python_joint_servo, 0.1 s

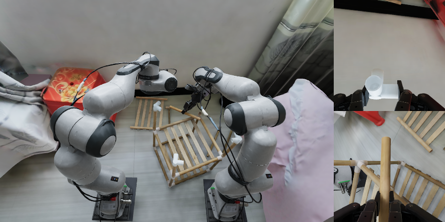R joints 8 20 1 -113 40 103 -54, 470 -94 347, -43 58 -70, 49 -50 -71, 18. L joints -9 1 -20 -120 74 137 85, 644 116 545, 78 31 -54, -31 94 10, 48. Camera -170 26 1345, 54 0 -84, 2 -100 2
right.servo_j([0.132, 0.341, 0.024, -1.980, 0.704, 1.804, -0.943])
right.gripper.move(0.018)
left.servo_j([-0.152, 0.015, -0.341, -2.091, 1.289, 2.398, 1.479])
left.gripper.move(0.048)

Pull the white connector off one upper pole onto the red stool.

right.servo_j([0.150, 0.287, 0.044, -2.049, 0.677, 1.870, -1.068])
right.gripper.move(0.000)
left.servo_j([-0.126, -0.007, -0.315, -2.111, 1.263, 2.406, 1.492])
left.gripper.move(0.008)
